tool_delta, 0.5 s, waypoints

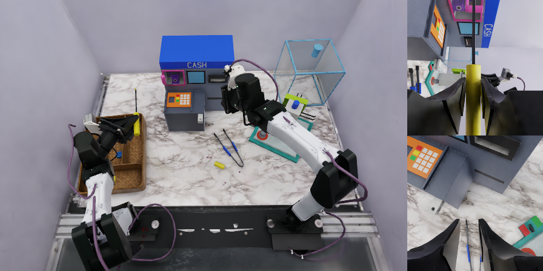R 72 724 559, -41 49 77, 89 3 45, 23. L -254 710 467, 41 3 91, -1 -100 4, 18. Camera 979, -1 87 49, 100 1 0

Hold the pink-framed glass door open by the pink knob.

R555404575507530496507 L500500500500500500482
